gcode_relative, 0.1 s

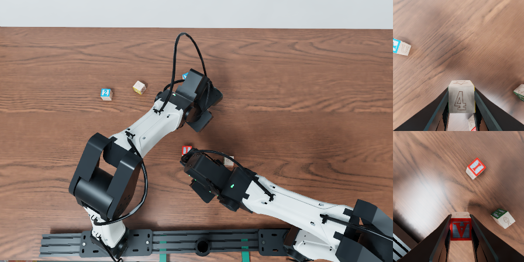R 177 9 85, 28 29 -91, 72 -69 0, 30. L 371 11 82, 27 -29 -92, -72 -69 1, 31. Camera 27 24 892, 34 0 -94, 0 -100 0

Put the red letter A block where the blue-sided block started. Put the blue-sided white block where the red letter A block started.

T1 G91 G1 X0.0 Y0.0 Z0.0 A0.0 B0.0 C0.0 S0.0
T2 G91 G1 X-0.8 Y2.6 Z-0.7 A0.1 B0.1 C0.1 S0.0
